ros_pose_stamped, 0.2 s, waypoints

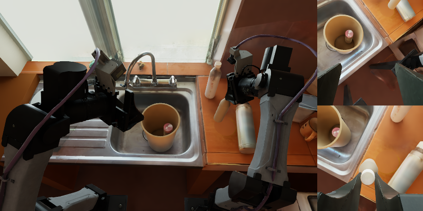R 329 -254 329, 61 32 -72, 45 -89 -2, 20. L 203 70 421, 58 -63 -51, -60 -76 25, 84. Camera -81 -29 872, 55 4 -83, 4 -100 -2
right_pose: {position: {x: 0.3287, y: -0.2537, z: 0.3289}, orientation: {x: -0.904, y: -0.209, z: -0.361, w: 0.094}}
right_gripper: {position: 0.0198}
left_pose: {position: {x: 0.2029, y: 0.0700, z: 0.4211}, orientation: {x: 0.839, y: -0.228, z: 0.416, w: 0.265}}
left_gripper: {position: 0.0836}

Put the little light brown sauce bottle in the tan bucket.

right_pose: {position: {x: 0.3314, y: -0.2141, z: 0.3331}, orientation: {x: -0.885, y: -0.255, z: -0.375, w: 0.108}}
right_gripper: {position: 0.0000}
left_pose: {position: {x: 0.2030, y: 0.0700, z: 0.4211}, orientation: {x: 0.839, y: -0.229, z: 0.417, w: 0.265}}
left_gripper: {position: 0.0841}
